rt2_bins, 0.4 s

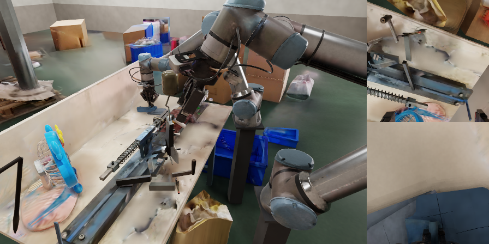R 594 -417 42, -6 3 -100, 91 -41 -7, 10. L 376 361 414, 47 -1 -88, 0 100 -1, 87. Camera 350 918 717, 2 -86 -51, -100 -3 1

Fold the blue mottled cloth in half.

0 126 130 147 123 119 129 255 128 128 128 128 128 128 1
